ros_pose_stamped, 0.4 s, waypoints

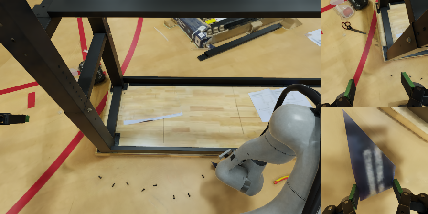R 274 -395 47, -4 0 -100, 60 -80 -3, 68. L 351 500 588, 48 -2 -88, -2 -100 1, 88. Camera 76 -5 1118, 53 2 -85, 2 -100 -1
right_pose: {position: {x: 0.2739, y: -0.3953, z: 0.0471}, orientation: {x: -0.947, y: -0.319, z: 0.019, w: 0.007}}
right_gripper: {position: 0.0678}
left_pose: {position: {x: 0.3506, y: 0.5004, z: 0.5876}, orientation: {x: 0.968, y: -0.007, z: 0.249, w: 0.006}}
left_gripper: {position: 0.0876}

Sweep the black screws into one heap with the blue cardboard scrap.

right_pose: {position: {x: 0.2868, y: -0.3755, z: 0.0567}, orientation: {x: -0.801, y: -0.598, z: 0.038, w: -0.001}}
right_gripper: {position: 0.0542}
